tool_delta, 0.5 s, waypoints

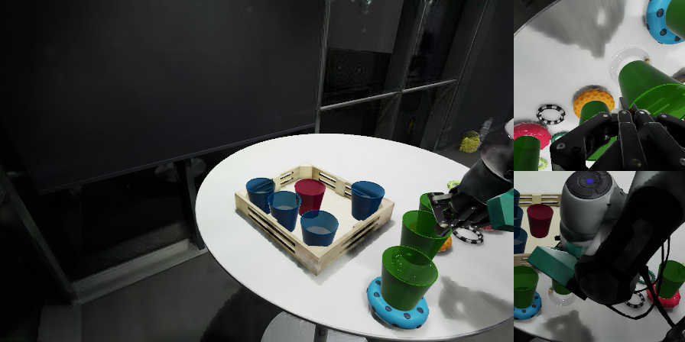R 335 344 366, -10 95 30, -98 -15 13, 4. Camera 448, -2 49 87, 100 4 0

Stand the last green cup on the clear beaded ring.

R502499505500500500496
